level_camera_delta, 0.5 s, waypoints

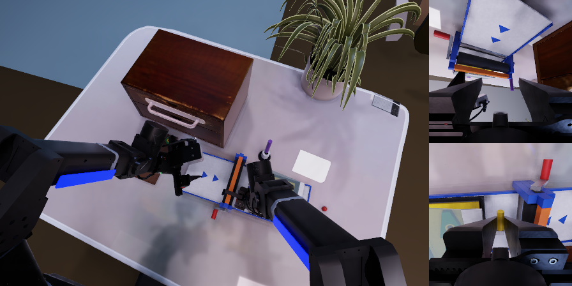R 82 719 108, -11 98 14, -93 -16 32, 10. L -68 656 201, 69 71 12, -18 1 98, 60. Camera 803, -2 92 39, 100 2 0

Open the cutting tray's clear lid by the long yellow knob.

R582393471497500492490 L500500500500500500501
